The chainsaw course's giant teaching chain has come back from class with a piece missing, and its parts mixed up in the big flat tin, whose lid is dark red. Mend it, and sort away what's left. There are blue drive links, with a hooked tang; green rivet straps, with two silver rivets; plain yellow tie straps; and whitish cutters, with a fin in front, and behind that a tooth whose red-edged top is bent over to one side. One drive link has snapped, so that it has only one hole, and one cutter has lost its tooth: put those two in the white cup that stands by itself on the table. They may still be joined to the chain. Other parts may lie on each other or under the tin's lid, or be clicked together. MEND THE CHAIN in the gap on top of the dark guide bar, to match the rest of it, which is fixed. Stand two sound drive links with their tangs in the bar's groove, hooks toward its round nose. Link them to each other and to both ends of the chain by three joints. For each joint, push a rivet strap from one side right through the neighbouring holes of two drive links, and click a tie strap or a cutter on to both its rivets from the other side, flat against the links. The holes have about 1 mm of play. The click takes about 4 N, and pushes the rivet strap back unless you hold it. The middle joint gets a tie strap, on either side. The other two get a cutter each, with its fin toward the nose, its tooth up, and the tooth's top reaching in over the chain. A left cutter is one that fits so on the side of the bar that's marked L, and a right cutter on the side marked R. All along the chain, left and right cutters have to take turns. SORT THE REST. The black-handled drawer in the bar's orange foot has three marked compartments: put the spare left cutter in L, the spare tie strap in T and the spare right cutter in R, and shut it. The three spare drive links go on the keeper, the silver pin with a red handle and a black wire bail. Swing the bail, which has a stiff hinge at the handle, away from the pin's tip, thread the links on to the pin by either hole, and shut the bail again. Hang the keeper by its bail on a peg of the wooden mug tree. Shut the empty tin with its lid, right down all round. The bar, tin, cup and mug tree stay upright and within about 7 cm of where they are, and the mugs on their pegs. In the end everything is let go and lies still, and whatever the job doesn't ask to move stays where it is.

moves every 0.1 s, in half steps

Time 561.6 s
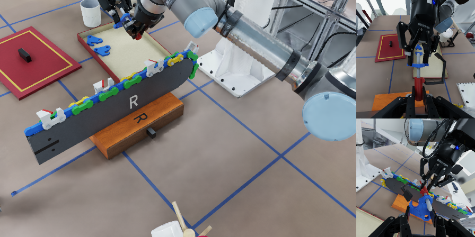C548 R461657485542558430445455430053 L471657472469586539579500562020

hold
hold
hold
R500502500502500501514
R500500500502500501509
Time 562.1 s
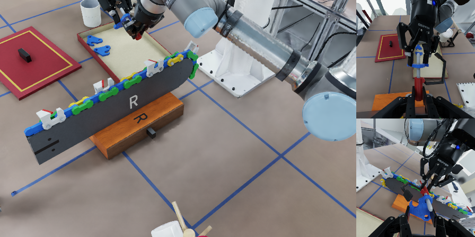C548 R461657485542558430445455430053 L471657472469586539579500562020

R493494508502500501509
R487488518500500500509
R482484524500500500509
R477480530
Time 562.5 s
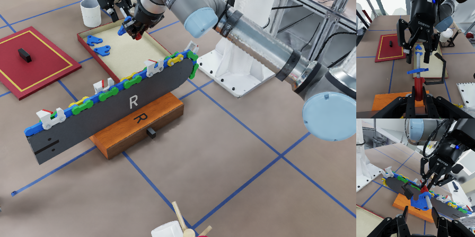C548 R460656486542559431445456429062 L471657472469586539579500562020

R475476531
R475476531
R477476530
R478478528
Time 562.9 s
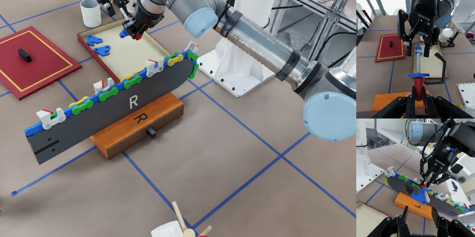C548 R457654490542559431445456429062 L471657472469586539579500562020

R479480527
R480482525
R486484519
R490482515
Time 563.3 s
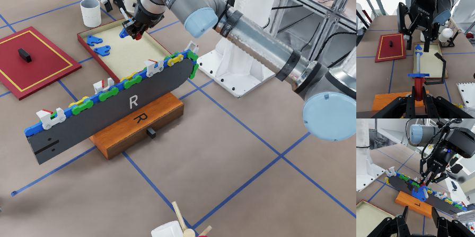C548 R455652493542559431445456429062 L471657472469586539579500562020

R492480509
R493478508
R495478506
R496480505
